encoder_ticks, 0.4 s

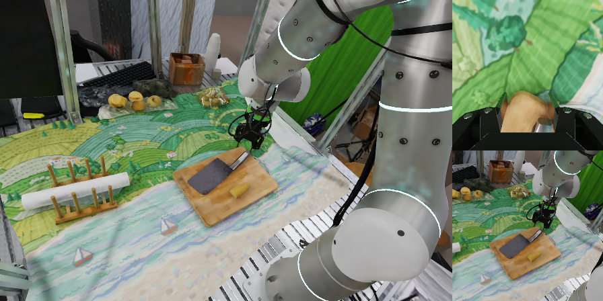R joints 7 -33 -18 118 17 58 33, 506 -216 20, 0 0 -100, -84 -55 0, 53. Camera 33 411 730, 48 -53 -70, -55 -80 23
2124,1669,1840,3396,2246,2710,2422,53

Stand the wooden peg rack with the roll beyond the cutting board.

2162,1776,1820,3418,2173,2630,2426,45
